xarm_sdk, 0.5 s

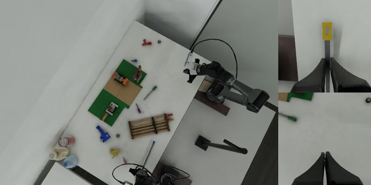R 224 -300 160, 46 6 -88, 14 -99 0, 0. L 154 337 34, -1 -2 -100, 100 10 -1, 7. Camera 291 131 1440, 8 -14 -99, -86 -50 0
right.set_servo_cartesian([223.6, -299.6, 159.9, 179.7, -27.9, 8.2])
right.set_gripper_position(0)
left.set_servo_cartesian([154.0, 337.3, 34.1, -179.3, 0.8, 95.5])
left.set_gripper_position(65)

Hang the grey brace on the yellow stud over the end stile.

right.set_servo_cartesian([223.7, -299.6, 160.0, 179.7, -28.0, 8.2])
left.set_servo_cartesian([196.6, 304.1, 56.5, -178.7, 2.3, 71.3])
left.set_gripper_position(0)
